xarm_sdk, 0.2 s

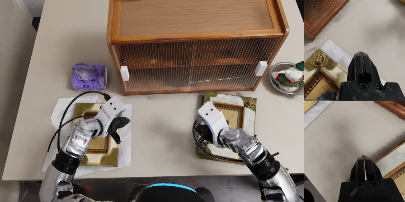R 301 -57 82, 42 57 -71, 81 -59 0, 0. L 304 163 92, 49 -55 -68, -74 -67 1, 0. Camera 2 5 860, 44 10 -89, 11 -99 -6
right.set_servo_cartesian([300.8, -56.6, 81.8, 179.7, -45.1, 54.0])
right.set_gripper_position(0)
left.set_servo_cartesian([304.2, 162.9, 92.4, 179.0, -47.2, -47.0])
left.set_gripper_position(0)

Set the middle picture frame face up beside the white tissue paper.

right.set_servo_cartesian([306.0, -93.5, 84.6, 179.9, -45.7, 50.9])
left.set_servo_cartesian([311.4, 127.5, 90.4, 178.9, -48.4, -51.4])
